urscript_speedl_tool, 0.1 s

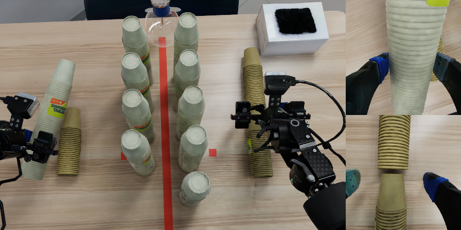R 209 749 263, 0 82 57, 100 0 1, 77. L -290 731 177, 20 94 29, 95 -12 -28, 51. Camera 818, 0 95 31, 100 0 0

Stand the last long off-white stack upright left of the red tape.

speedl(in_tool([0.000, 0.000, 0.000, 0.00, 0.00, 0.00]), a=5) # right
rq_move(46) # right
speedl(in_tool([-0.036, 0.192, -0.057, -0.50, 0.67, 0.73]), a=5) # left
rq_move(147) # left
